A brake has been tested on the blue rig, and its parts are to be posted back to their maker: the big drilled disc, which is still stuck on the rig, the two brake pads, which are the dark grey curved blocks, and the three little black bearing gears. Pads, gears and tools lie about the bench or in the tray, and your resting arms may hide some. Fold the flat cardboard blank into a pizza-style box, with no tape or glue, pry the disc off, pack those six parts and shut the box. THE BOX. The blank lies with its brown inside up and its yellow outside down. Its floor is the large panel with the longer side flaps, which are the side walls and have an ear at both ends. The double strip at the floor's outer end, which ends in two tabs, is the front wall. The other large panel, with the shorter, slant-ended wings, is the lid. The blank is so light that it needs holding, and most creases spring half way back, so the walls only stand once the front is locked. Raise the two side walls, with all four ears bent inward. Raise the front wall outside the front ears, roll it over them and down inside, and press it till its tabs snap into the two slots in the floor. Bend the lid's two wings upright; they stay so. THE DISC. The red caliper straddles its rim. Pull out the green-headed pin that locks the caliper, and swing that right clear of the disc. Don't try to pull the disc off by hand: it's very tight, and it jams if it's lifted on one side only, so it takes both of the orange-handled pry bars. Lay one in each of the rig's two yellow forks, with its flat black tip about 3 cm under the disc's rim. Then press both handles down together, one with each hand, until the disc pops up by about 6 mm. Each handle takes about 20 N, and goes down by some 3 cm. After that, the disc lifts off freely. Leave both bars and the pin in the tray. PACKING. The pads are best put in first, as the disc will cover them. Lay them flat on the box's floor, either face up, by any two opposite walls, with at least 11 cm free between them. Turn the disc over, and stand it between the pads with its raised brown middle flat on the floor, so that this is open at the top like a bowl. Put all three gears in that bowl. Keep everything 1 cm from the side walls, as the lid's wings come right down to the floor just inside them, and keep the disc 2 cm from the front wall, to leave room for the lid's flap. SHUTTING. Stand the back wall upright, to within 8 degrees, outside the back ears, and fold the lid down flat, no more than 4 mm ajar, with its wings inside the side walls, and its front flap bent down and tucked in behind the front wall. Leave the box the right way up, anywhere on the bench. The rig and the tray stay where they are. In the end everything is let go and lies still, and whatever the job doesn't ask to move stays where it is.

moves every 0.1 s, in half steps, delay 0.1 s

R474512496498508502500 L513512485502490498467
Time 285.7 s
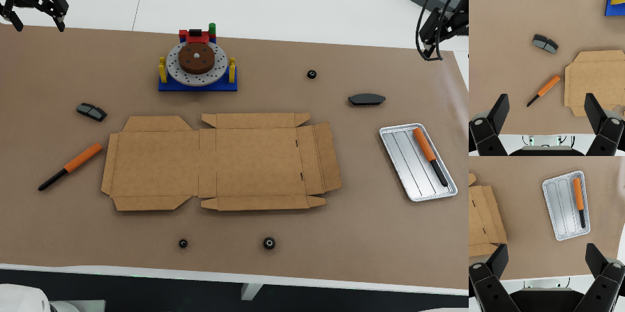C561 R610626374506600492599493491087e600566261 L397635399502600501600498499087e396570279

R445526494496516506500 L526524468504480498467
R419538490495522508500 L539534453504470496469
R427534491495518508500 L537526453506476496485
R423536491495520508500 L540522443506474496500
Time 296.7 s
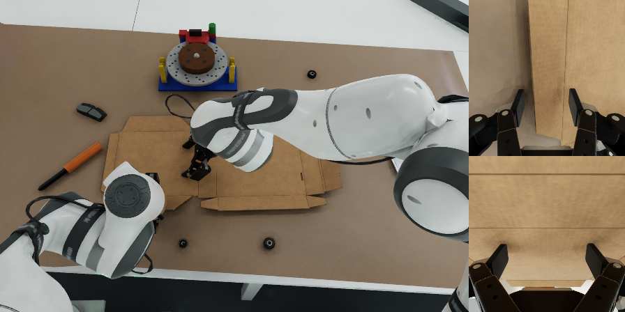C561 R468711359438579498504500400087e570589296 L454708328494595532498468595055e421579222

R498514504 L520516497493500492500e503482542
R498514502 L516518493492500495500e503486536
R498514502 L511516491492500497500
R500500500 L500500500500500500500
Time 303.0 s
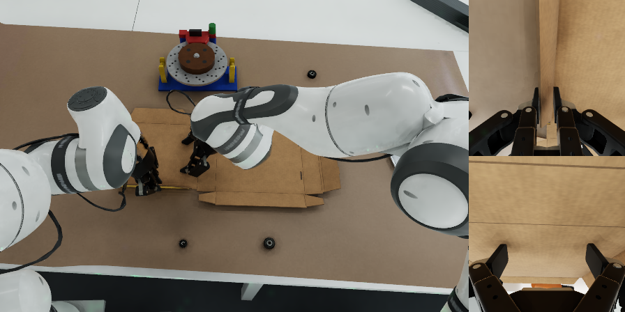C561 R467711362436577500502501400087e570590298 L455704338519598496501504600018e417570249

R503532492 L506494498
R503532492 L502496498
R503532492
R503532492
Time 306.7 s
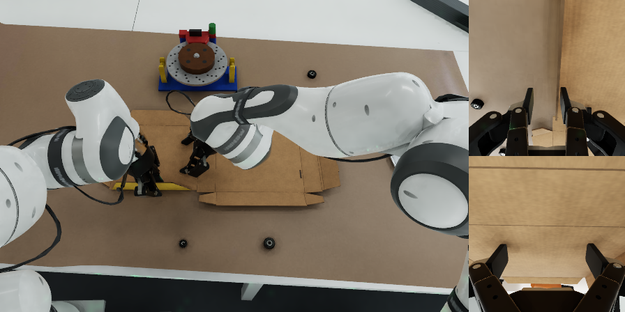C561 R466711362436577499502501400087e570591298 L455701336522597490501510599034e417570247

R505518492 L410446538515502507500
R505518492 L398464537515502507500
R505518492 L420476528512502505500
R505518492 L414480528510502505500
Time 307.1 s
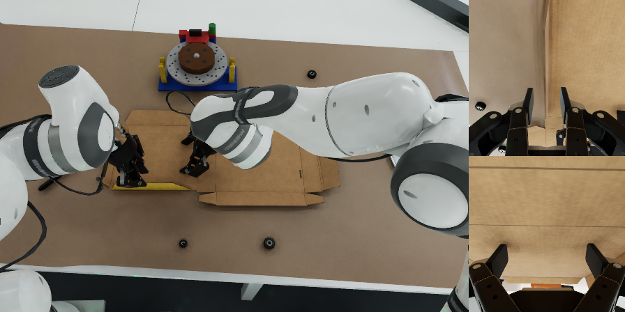C561 R466711362436577499502501400087e570591298 L444696340521597493500507600034e418571243

R505518492 L410480530511502507500
R505518492 L396478535513502507500
R505518492 L418476530513502507500
R505518492 L414478530513502507500
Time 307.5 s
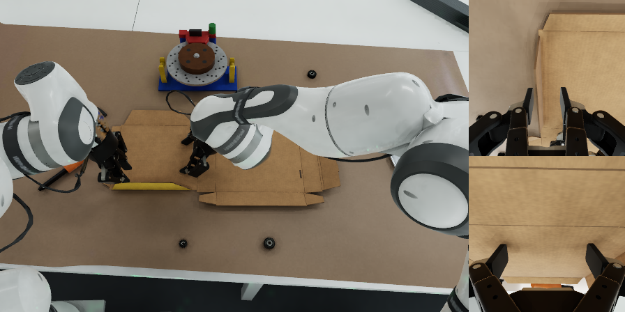C561 R466711362436577499502501400087e570591298 L435696342521598494500506600034e417571244

R505518492 L410480530513502507500
R505518492 L398480533513502507500
R505518492 L394498536513500507500
R505518492 L402512535513500507500
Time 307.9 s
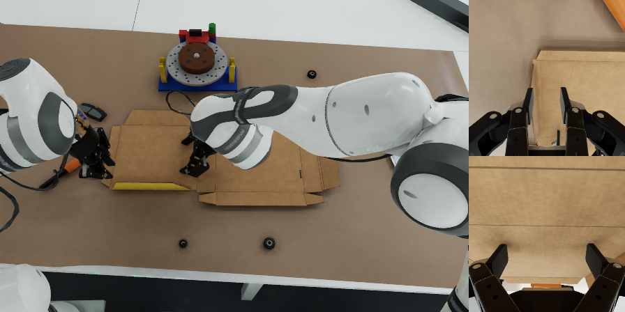C561 R466711362436577499502501400087e570591298 L424696345520598495500505600034e417570246

R505518492 L420520532511502507500
R505518492 L446532528508502505500
R505518492 L466536528508502503500
R505518492 L476536528508504503500
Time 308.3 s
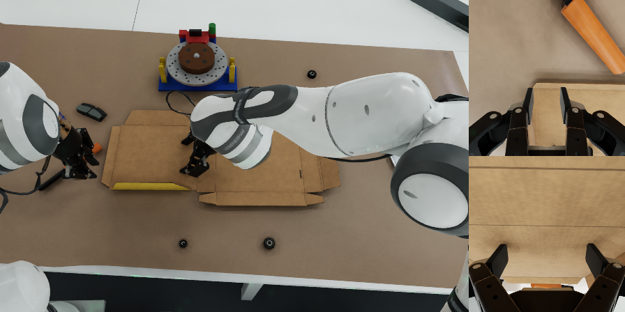C561 R466711362436577499502501400087e570591298 L414700346518598497499503600034e416570249

R505518492 L480532525508504503500
R505518492 L484520525506504504500
R505518492 L484514525506502504500
R505518492 L484512525508502503500
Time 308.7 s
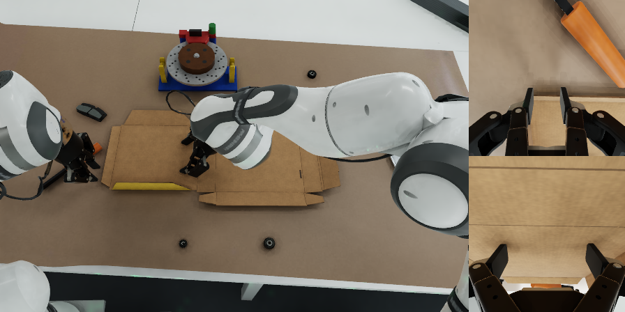C561 R466711362436577499502501400087e570591298 L413705346519598497499503600034e413569255

R505518492 L484512525508502503500
R505518492 L486514525508504503500
R505518492 L486516523508504503500
R505518492 L486512523508502503500
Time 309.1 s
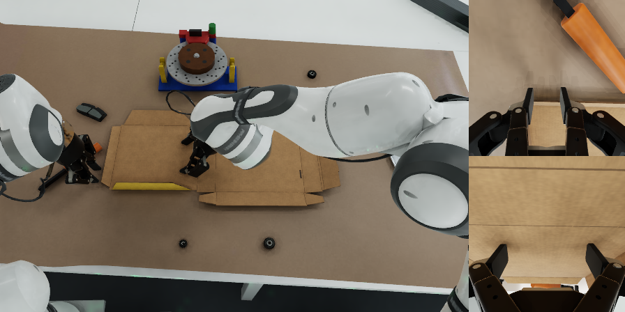C561 R466711362436577499502501400087e570591298 L413708347519598497500503600034e411569258

R505518492 L486508523508502503500
R505518492 L486502525508502503500
R505518492 L486498525508502505500
R505518492 L484496525508502505500
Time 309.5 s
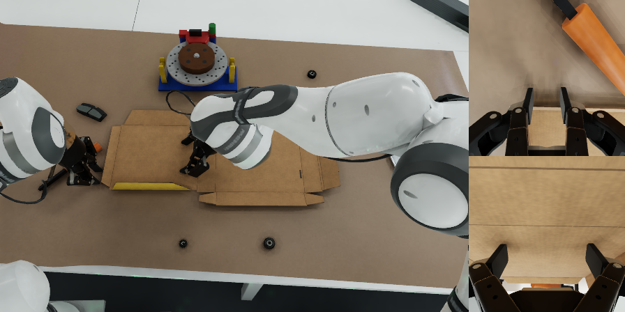C561 R466711362436577499502501400087e570591298 L413709346519598497500503600034e411568259

R505518492 L484494525508502505500
R505518492 L487494519506502504500
R505518492 L491496513
R505516492 L497498508
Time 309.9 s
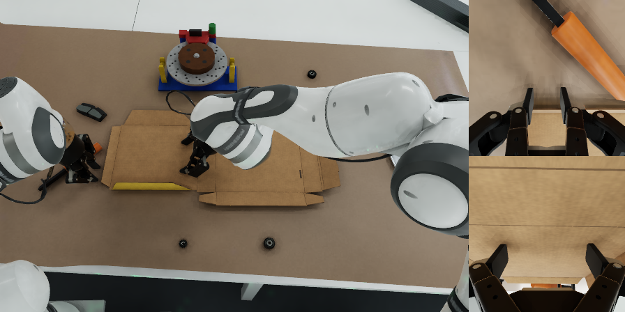C561 R466711362436577499502501400087e570591298 L411709349517599500500500600034e411568260

R505518492 L500498506
R505518492 L502498504
R505518492 L502498504
R505518492
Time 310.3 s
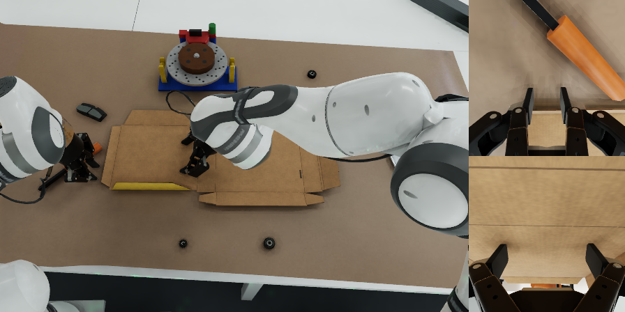C561 R466711362436577499502501400087e570591298 L411709349516599501501499600034e411568260

R505518492
R505518492
R505518492
R505518492
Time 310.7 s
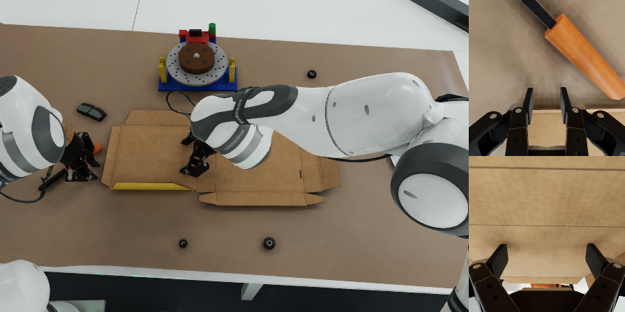C561 R466711362436577499502501400087e570591298 L411709350517599501501499600034e410568260

R505518492
R505518492
R505518492
R505518492 L506500500
R505518492 L512500501
R505516492 L518502501
R505518492 L524502500498500498500
R505518492 L526502500
R505518492 L528502502
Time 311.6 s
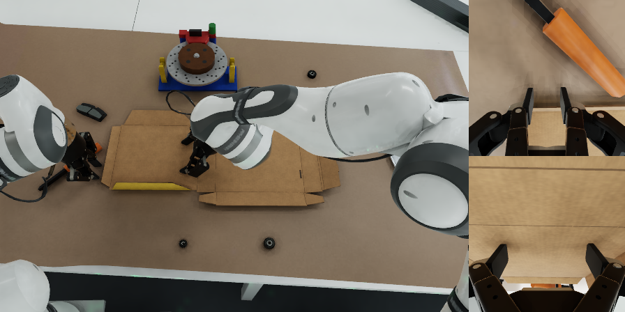C561 R466711362436577499502501400087e570591298 L412709350517599500502499600034e410568260

R505516492 L530498500
R505518492 L532494500
R505518492 L538492499
R505518492 L548492499
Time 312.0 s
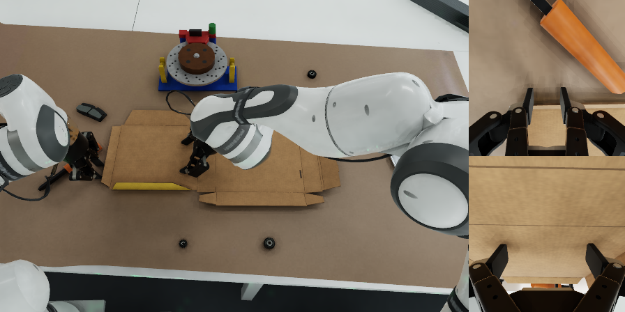C561 R466711362436577499502501400087e570591298 L413709350517598500501500600034e410568261

R505518492 L556490498
R505518492 L560492494
R505518492 L547468491
R505518492 L533442490
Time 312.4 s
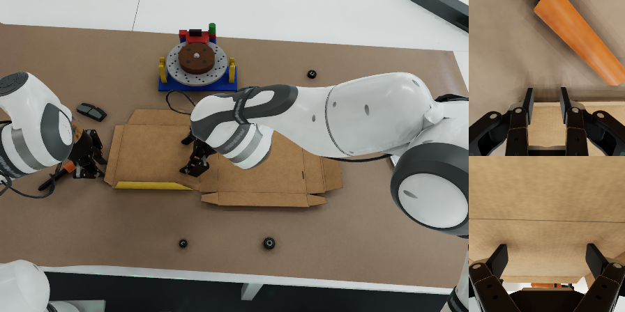C561 R466711362436577500502501400087e570591298 L416708352517599501502499600034e411569261

R505518490 L534428500498496496540
R505518490 L531420510500494496540
R505518490 L540438529502494494540
R505518490 L553458542501494492539
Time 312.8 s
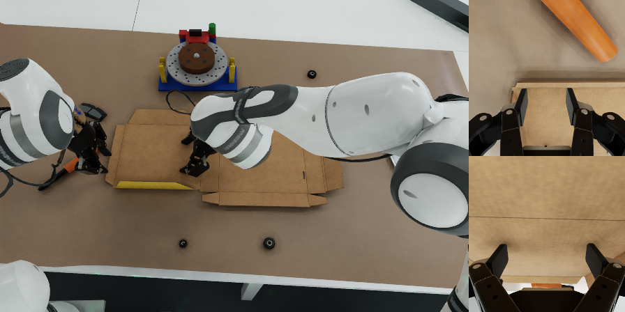C561 R466710362436577500502501400087e570591298 L420701354519598499502501600055e412569258

R505518490 L562478548501496490526
R505518490 L572492555499496488514
R505518490 L581504562497496484500
R505518490 L581508570497496484500
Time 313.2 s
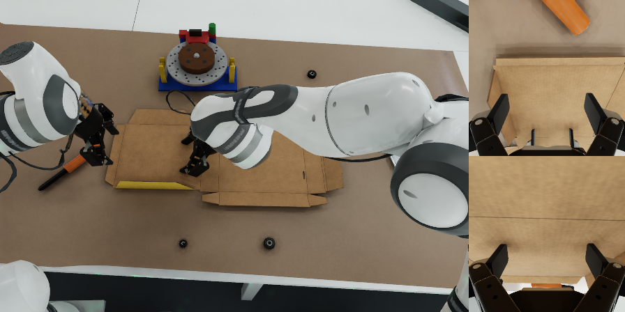C561 R466711362436577500502501400087e570591298 L427696361523597501502499600087e411569261

R505518490 L580512579497496484500
R505518490 L580512581497496484500
R505518490 L580512583497496482500
R505518490 L582510582499496482500
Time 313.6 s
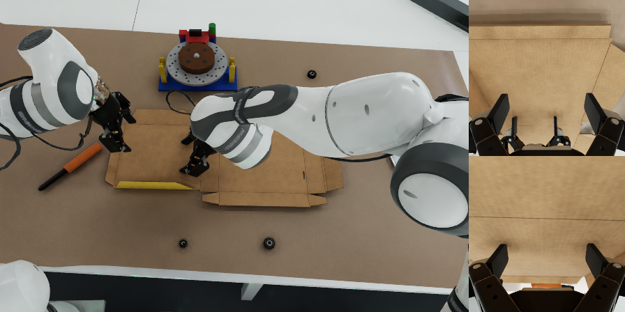C561 R466711362436577500502501400087e570591298 L437697371529596500502500600087e404569273

R505518490 L582510580499496482500
R505518490 L582508578499496484500
R505518490 L583516574499496484500
R505518490 L583522568499498486500
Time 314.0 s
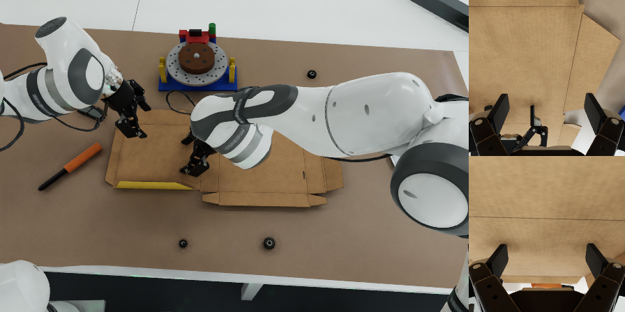C561 R466711362436577500502501400087e570591298 L446698383536593500501500600087e396573287

R505518490 L574526555497498488500
R505518490 L557536536497498490500
R505518490 L540540523498496494500
R505518490 L529540514
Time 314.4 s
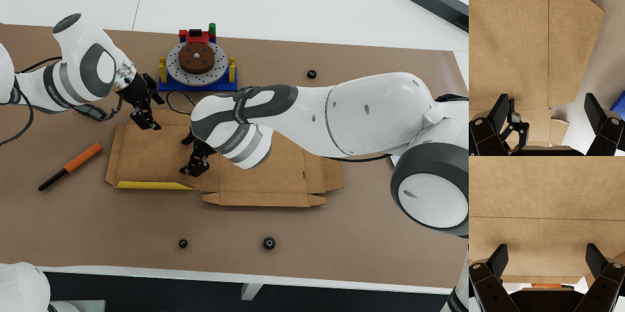C561 R466711362436577500502501400087e570591298 L453702390541591499502500600087e391579298

R505518490 L525536508
R505518490 L522522504
R505518490 L522516502
R505518490 L518514501
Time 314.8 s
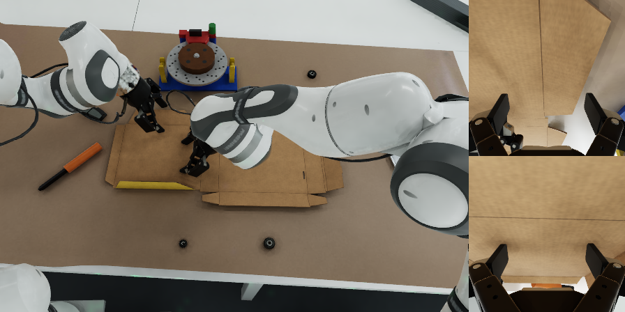C561 R466711362436577500502501400087e570591298 L454708392543590499501501600087e390582303

R505518490 L518516501
R505518490 L516518499
R505518490 L518520499
R505518490 L518518499
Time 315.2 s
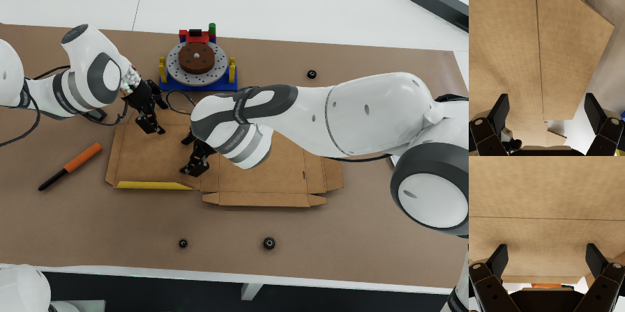C561 R466711362436577500502501400087e570591298 L454710392543590499501501600087e389583304

R505518490 L518512499
R505518490 L518506499
R505518490 L516502499
R505518490 L516500499
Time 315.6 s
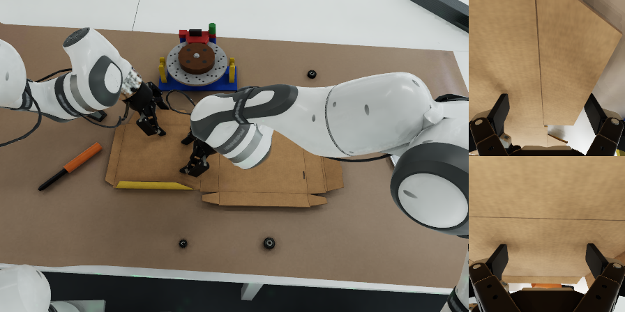C561 R466711362436577500502501400087e570591298 L455712392543590499501501600087e389584305

R505518490 L514500499
R505518490 L510498499
R505518490
R505518490 L496498500
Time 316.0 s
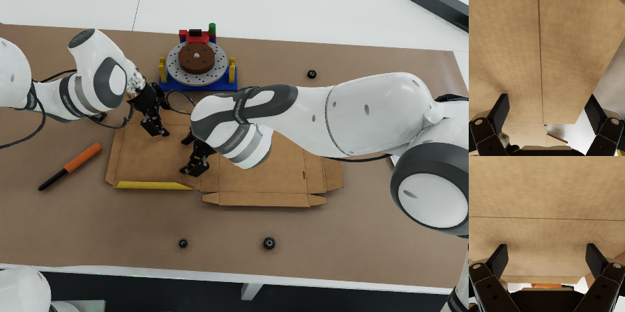C561 R466711362436577500502501400087e570591298 L457712392542591499500501600087e390584306

R505518490 L494498500
R505518490 L494498498
R505518490 L498498498
R505518490
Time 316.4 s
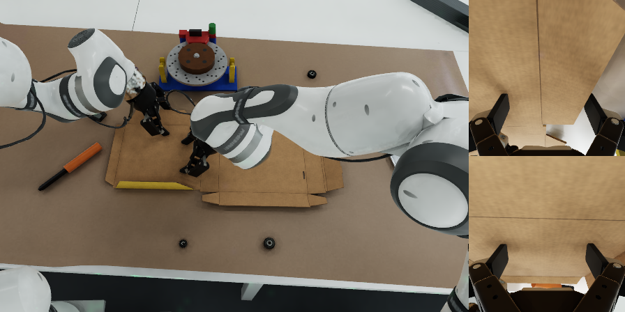C561 R466711362436577500502501400087e570591298 L457712392542591500500501600087e391584306

R505518490
R505518490
R505518490
R505518490
R505518490
R505518490
R505518490
R505518490
R505518490
R505518490
R505518490
R505518490
R505518490 L498498498
R505518490 L498498498
R505518490 L498498498
R505518490 L498500496
R505518490 L498500496
R505518490 L498502496
R505518490 L498502496
R505526490 L510500497500502500500
R505536490 L522498500500504500500
R505536490 L522498494
R505536492 L517500491
R505536492 L511502485
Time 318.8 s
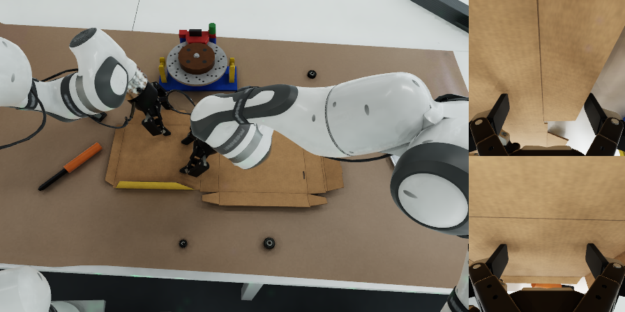C561 R466711362436577500502501400087e570591298 L459711391542591499501500600087e391584305

R505536490 L507502479
R505536490 L505500484
R505536492 L503498486
R505536492 L503496484
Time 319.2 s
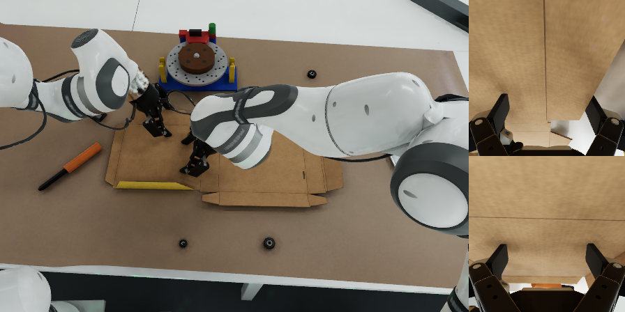C561 R466711362436577500502501400087e570591298 L459711390542591499502500600087e391584305

R505536492 L503494482
R505536492 L503490482
R505536492 L505488482
R505536492 L505488480
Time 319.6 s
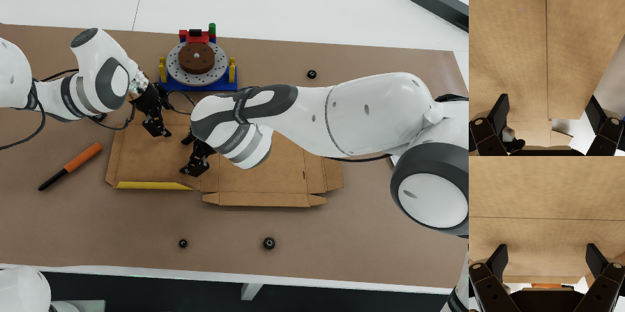C561 R466711362436577500502501400087e570591298 L459710390541591500502499600087e391583304

R505536492 L504486478
R505536492 L504486478
R505536492 L504484476
R505536492 L504482470
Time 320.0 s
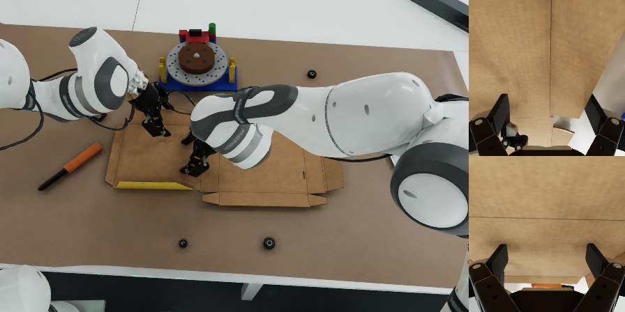C561 R466711362436577500502501400087e570591298 L459708389541591500502499600087e392581302

R505536492 L503480464
R505536492 L503484458
R505536492 L503488452
R505536492 L502494450
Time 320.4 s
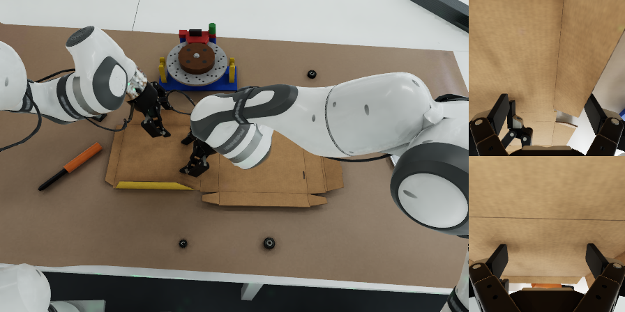C561 R466711362436577500502501400087e570591298 L459705387541591501501499600087e393579298

R505536492 L502500448
R505536492 L499500464498502496500
R505536492 L497496484
R505536492 L496492502502502496500
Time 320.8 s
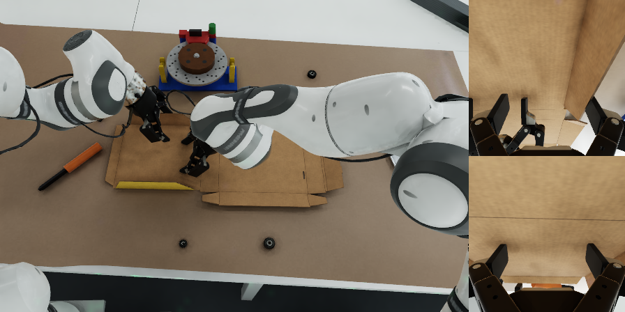C561 R466711362436577500502501400087e570591298 L459704382541591500501499600087e394577295

R505536492 L497488514
R505536492 L500488522504500496482
R505536492 L502486528506500496482
R505536492 L504486534506500496466
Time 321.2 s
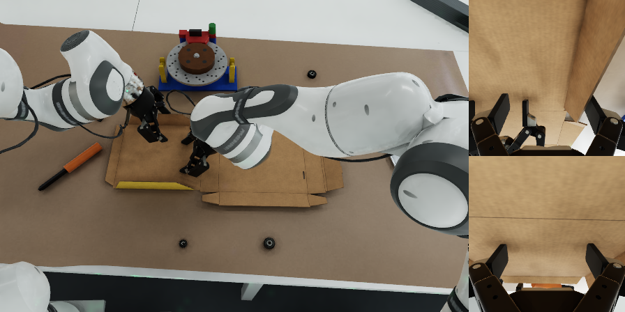C561 R466711362436577500502501400087e570591298 L457704383541591501501498600071e394577294

R505536492 L505490538508502495482
R505536492 L505494540508502495466
R505536492 L505500540508502495481
R505536492 L507502536506502498483
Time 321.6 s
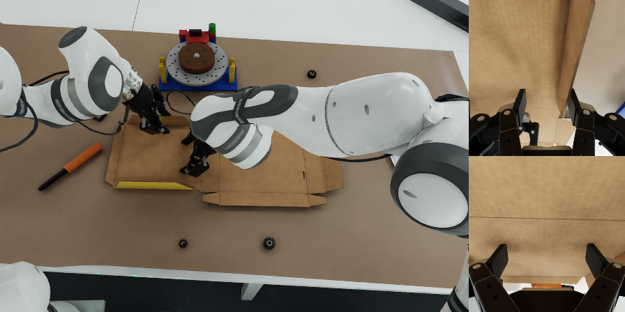C561 R466711362436577500502501400087e570591298 L457703385541591503501496600044e394577294

R505536492 L510506529504502496481
R505536492 L512506525504500496483
R505536492 L514506525502500496484
R505536492 L516508521
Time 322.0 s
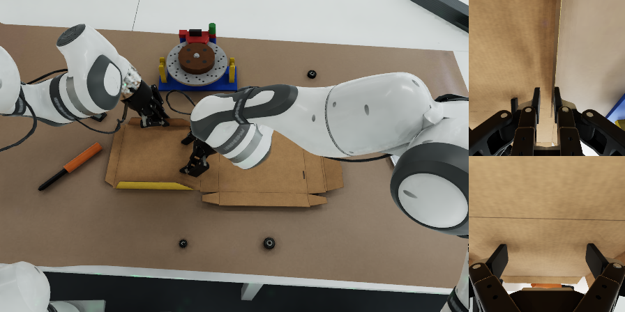C561 R466711362436577500502501400087e570591298 L456702387541591504501495600018e394577294

R505536492 L515508519
R505536492 L515508519
R505536492 L513508515
R505536492 L509506511
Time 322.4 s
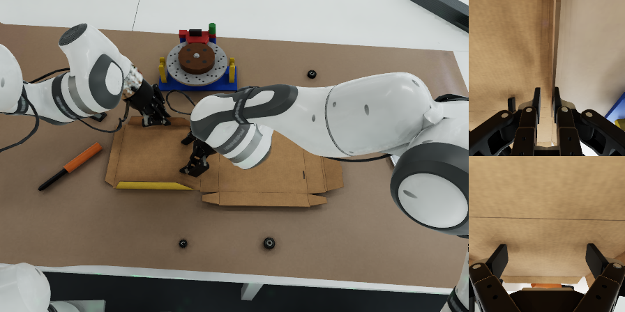C561 R466711362436577500502501400087e570591298 L458703388541591504502495600017e393578296

R505536492 L503502508
R505536492 L500500504
R505536492 L498496500
R505530492 L498496498502500500482
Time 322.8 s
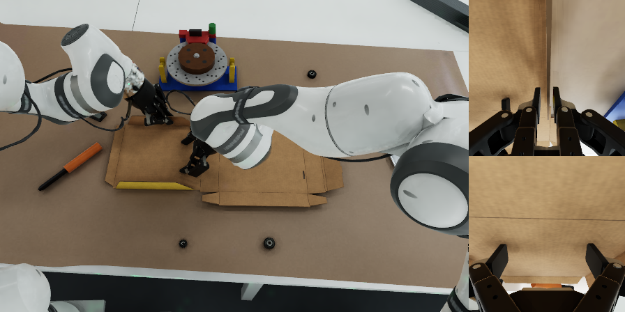C561 R466711362436577500502501400087e570591298 L458704390543590504502495600017e393579298

R505524492 L498496498502500502482
R505518492 L498496496502500500483
R505512492 L498496494
R505510492 L498496494
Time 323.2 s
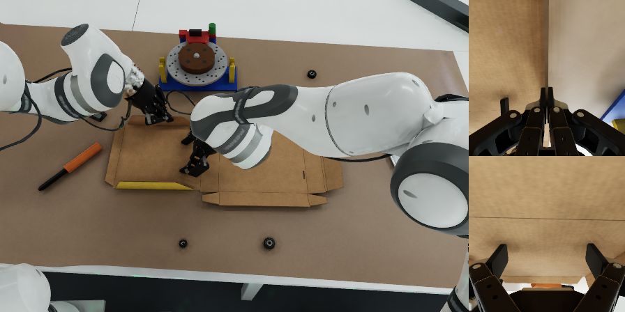C561 R466711362436577500502501400087e570591298 L458703390543590504501494600004e393579298

R505510492 L498496494
R505510492 L498496494
R505510492 L498496494
R505510492 L498496494
R505510492 L498496494
R505510492 L498496494
R505510492 L498496494
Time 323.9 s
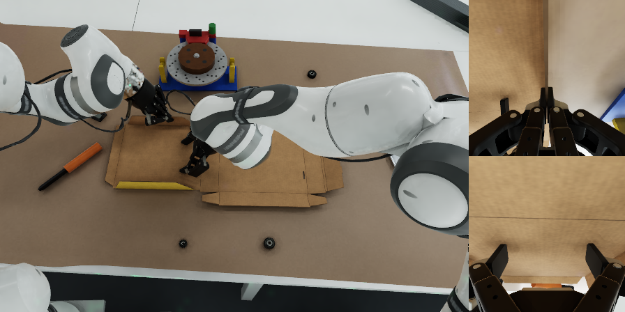C561 R466711362436577500502501400087e570591298 L458703390543590505502493600004e393579298

R505510492 L498496496
R505510492 L498496496
R507510491 L500498496
R507510491
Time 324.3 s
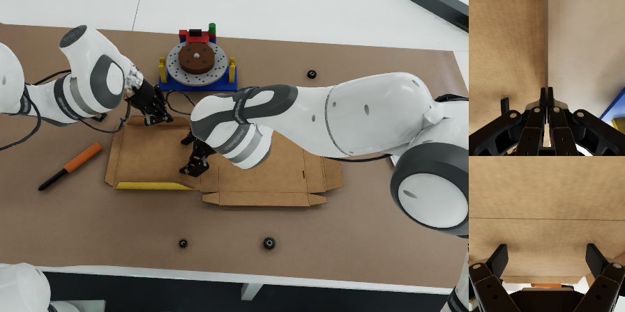C561 R466710362436577499502501400087e570591298 L458703390543590506501493600004e393578298

R507510491
R507510491
R507510491
R507510491 L502500498498502500531
R507510491 L502500498498502500531
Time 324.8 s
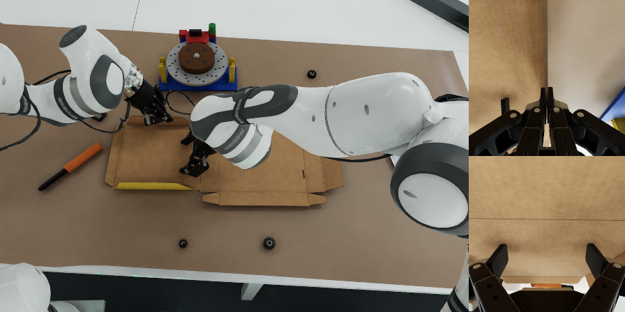C561 R466710362436577499502501400087e570591298 L458703390543590506501493600004e393578297

R507510491 L502500498498502500531
R507510491 L498500502500500500518
R507510491 L496500506500498500506
R507510491 L496502506
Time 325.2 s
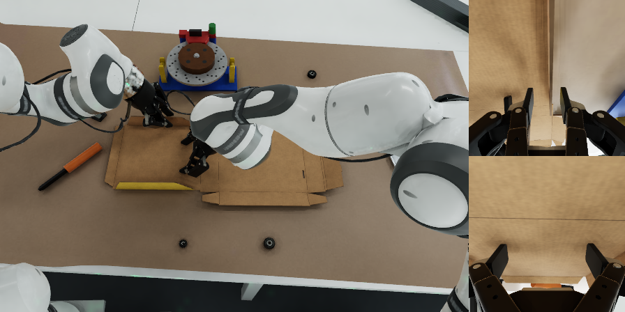C561 R466711362436577499502501400087e570591298 L459703389543590505502494600034e393578297

R507510491 L496502506
R507510491 L496502506
R507510491 L498502504
R507510491 L500502504
R507510491 L500502504
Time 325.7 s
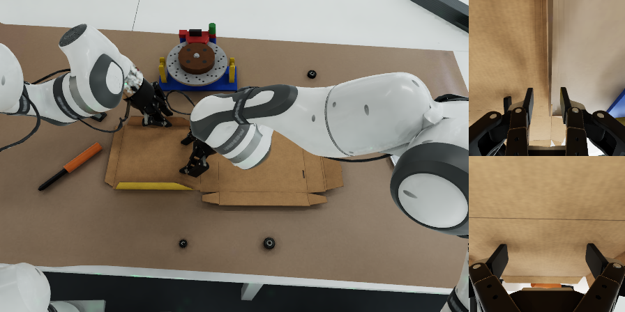C561 R466711362436577499502501400087e570591298 L458703389543590505502494600034e393578297

R507510491 L502502504
R507510491 L502502504
R507510491 L504502502
R507510491 L502474502
R507510491 L502446500
R507510491 L485436485498500504500
R507510491 L466436466499500508500
R507510491 L442454446499500512500
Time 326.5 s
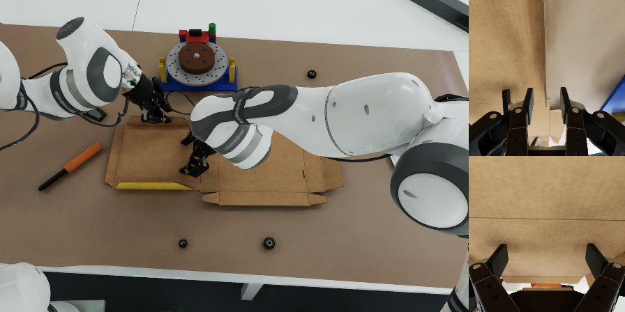C561 R466711362436577499502501400087e570591298 L457698390543590504501495600034e394577294

R507510491 L427474429499500514500
R507510491 L416492418499502516500
R507510491 L412500414499502518500
R507510491 L410502414499502518500
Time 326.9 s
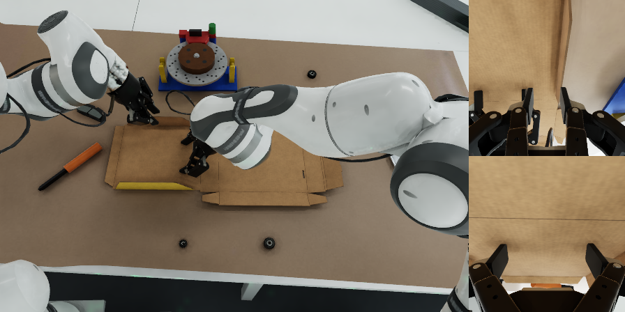C561 R466711362436577499502501400087e570591298 L447694382538593503500497600034e399572282

R507510491 L412500416499502518500
R507510491 L410500416501502518500
R507510491 L410498418501502518500
R507510491 L410498418501502516500
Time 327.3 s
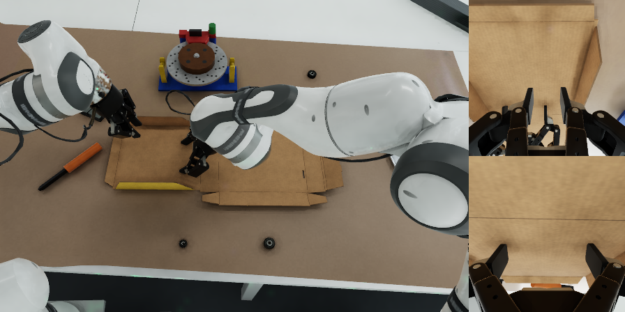C561 R466711362436577499502501400087e570591298 L436694372531595501500499600034e405569271

R507510491 L410498418499502516500
R507510491 L410498418499502516500
R507510491 L412500422501502516500
R507510491 L421516427501502514500
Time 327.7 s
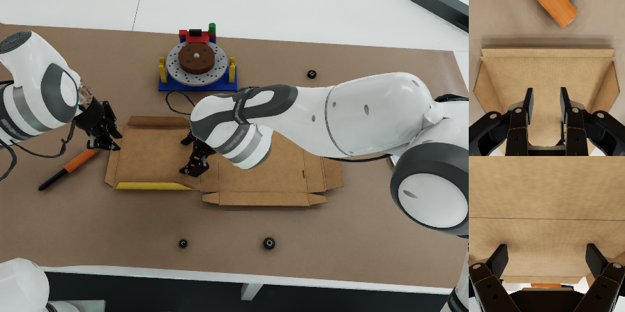C561 R466711362436577499502501400087e570591298 L424695362524597500500501600034e411569262

R507510491 L429530435501502514500
R507510491 L444534444501504510500
R507510491 L459542463503504508500
R507510491 L471542480504504506500
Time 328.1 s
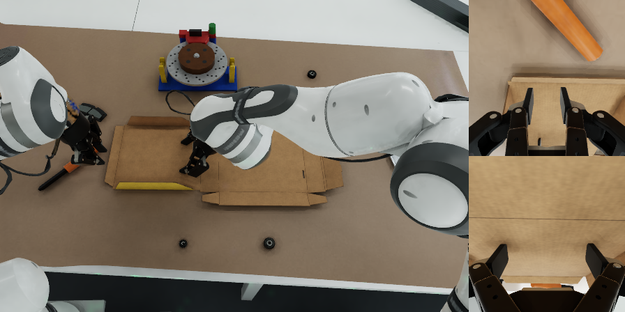C561 R466711362436577499502501400087e570591298 L417698355520598498499502600034e414569257

R507510491 L479542489504504504500
R507510491 L487540493504504502500
R507510491 L494534496
R507510491 L496534500
